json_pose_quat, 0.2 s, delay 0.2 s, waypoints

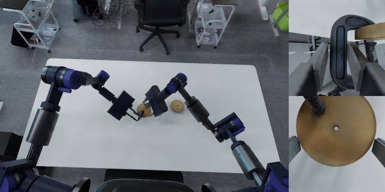R 479 2 109, 0 36 -93, 89 43 17, 89. L 415 63 112, -42 -78 -45, 84 -53 13, 23. Camera 17 15 1236, 44 1 -90, 5 -100 1
{"right": {"position": [0.479, 0.002, 0.109], "rotation": [0.095, -0.511, -0.839, -0.159], "gripper": 0.089}, "left": {"position": [0.415, 0.063, 0.112], "rotation": [0.298, 0.762, 0.383, -0.429], "gripper": 0.023}}

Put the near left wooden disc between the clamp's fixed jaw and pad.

{"right": {"position": [0.482, 0.009, 0.111], "rotation": [0.095, -0.516, -0.836, -0.162], "gripper": 0.048}, "left": {"position": [0.417, 0.061, 0.113], "rotation": [0.304, 0.759, 0.388, -0.425], "gripper": 0.000}}
